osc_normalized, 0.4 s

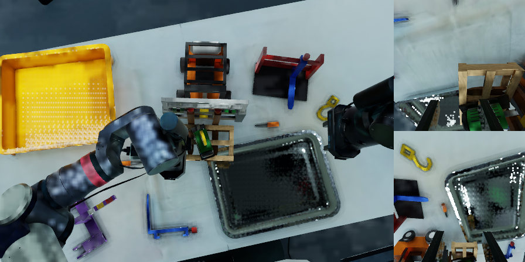R 260 -322 203, 4 16 -99, -97 25 0, 48. L 290 51 138, -4 -17 -98, 97 -25 0, 48. Camera 172 24 992, 20 -4 -98, -19 -98 0

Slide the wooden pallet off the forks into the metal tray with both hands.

[0.016, 0.227, -0.132, 0.051, 0.035, -0.063, -1.00, -0.001, -0.002, 0.001, 0.000, 0.000, 0.000, -1.00]
